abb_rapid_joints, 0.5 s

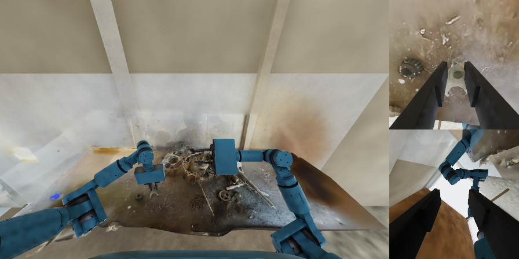R joints 138 -94 67 95 83 -68 -79, 441 -8 347, 0 100 -1, -72 -1 -70, 38. L joints -131 -85 144 -93 -39 112 -71, 503 238 52, -1 -1 -100, 18 -98 1, 22. Torso joints 330. Base. Camera 53 2 697, 87 0 -49, 0 -100 0
T_ROB_R: MoveAbsJ [137.5,-94.4,67.0,95.1,82.7,-68.1,-79.2], vmax, fine, tool0;
T_ROB_R: g_MoveTo 38.5;
T_ROB_L: MoveAbsJ [-131.2,-84.8,144.0,-93.2,-38.7,111.8,-71.2], vmax, fine, tool0;
T_ROB_L: g_MoveTo 22.0;
Set_torso [329.9];
Set_base [0.0,0.0,0.0];

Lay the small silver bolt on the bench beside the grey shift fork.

T_ROB_R: MoveAbsJ [146.7,-90.2,59.9,82.7,68.8,-89.9,-56.8], vmax, fine, tool0;
T_ROB_R: g_MoveTo 38.2;
T_ROB_L: g_MoveTo 14.5;
